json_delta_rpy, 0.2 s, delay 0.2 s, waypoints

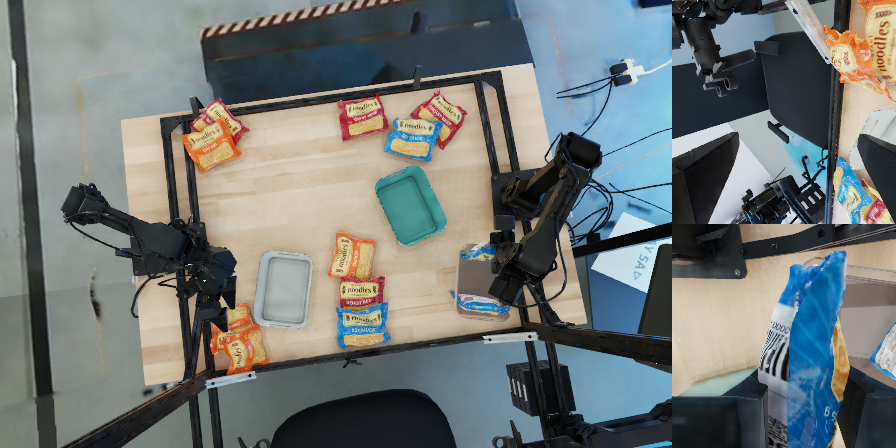R -144 -335 162, 17 0 -99, -98 10 -17, 27. L -205 324 232, -81 -15 -57, 59 -11 -80, 79. Camera -209 74 1448, 15 -2 -99, -15 -99 0

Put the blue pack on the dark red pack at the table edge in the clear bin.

{"right": {"position": {"x": -7.8, "y": 2.4, "z": -49.0}, "rotation": {"roll": 0.0, "pitch": -4.5, "yaw": 0.6}, "grip": 0.01}, "left": {"position": {"x": -0.3, "y": 0.7, "z": -0.2}, "rotation": {"roll": 0.1, "pitch": 0.1, "yaw": 0.1}, "grip": 1.00}}
